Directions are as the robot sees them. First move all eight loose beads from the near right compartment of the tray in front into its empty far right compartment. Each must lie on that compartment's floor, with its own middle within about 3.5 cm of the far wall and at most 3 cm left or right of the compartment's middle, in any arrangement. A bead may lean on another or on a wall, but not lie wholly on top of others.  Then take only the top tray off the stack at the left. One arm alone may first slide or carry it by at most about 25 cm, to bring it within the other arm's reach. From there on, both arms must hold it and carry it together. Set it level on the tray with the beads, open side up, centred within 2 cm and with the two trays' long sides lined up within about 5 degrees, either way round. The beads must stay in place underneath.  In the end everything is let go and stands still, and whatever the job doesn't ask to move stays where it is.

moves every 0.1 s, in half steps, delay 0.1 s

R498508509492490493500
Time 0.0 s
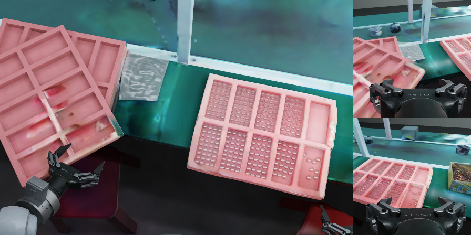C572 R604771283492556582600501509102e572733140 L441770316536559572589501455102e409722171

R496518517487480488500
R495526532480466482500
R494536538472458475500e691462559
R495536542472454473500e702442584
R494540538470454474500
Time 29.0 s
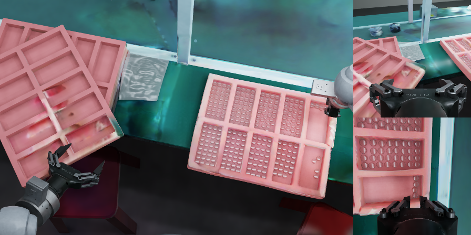C572 R616805356512598516519482596020e628690268 L441770316536559572589501455102e409722171

R464464391483464508500
R464488379481458508500
R464502369481458508500e541496434
R464504369481460508500e539506432
R467512401488476509500
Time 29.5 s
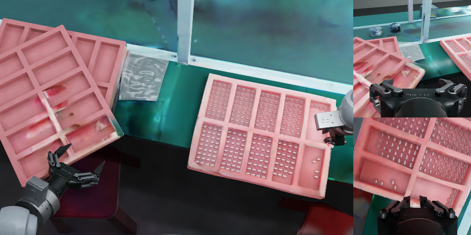C572 R608799328503600504486497599020e638682254 L441770316536559572589501455102e409722171

R475520432495490505500
R488524464
R494524483
R499514496
R502506500
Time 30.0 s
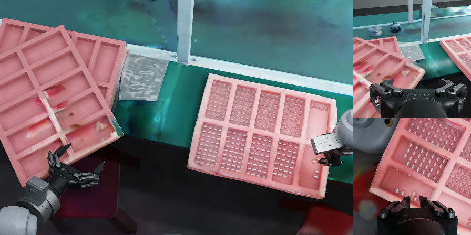C572 R604803316499600500478500598020e641684248 L441770316536559572589501455102e409722171

hold
hold
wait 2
R500522498
R500544498
R501542496
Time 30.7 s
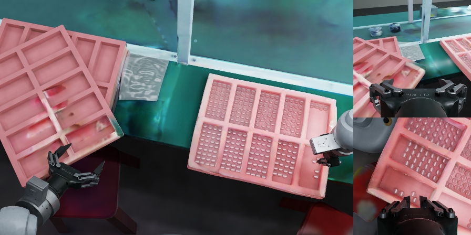C572 R604805317499600501478499598020e641685249 L441770316536559572589501455102e409722171

R502528498
R500512500
R500506498
hold
hold
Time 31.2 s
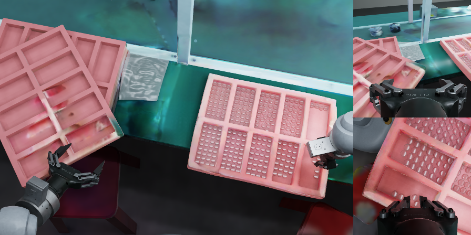C572 R604811316499600500478500598020e640687250 L441770316536559572589501455102e409722171

R500502500500500498489
R500502500500500498489
R500500500500500500492
hold
hold
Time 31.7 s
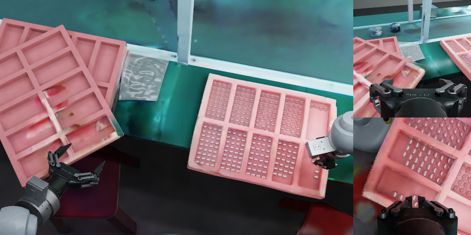C572 R604811316500600500478500598012e640688251 L441770316536559572589501455102e409722171

hold
R502476500500500500505
R500452500
R500436539503512503500
R501432573505526505500e496500509
R511456610509536506500e482520530
R506484625508542510500
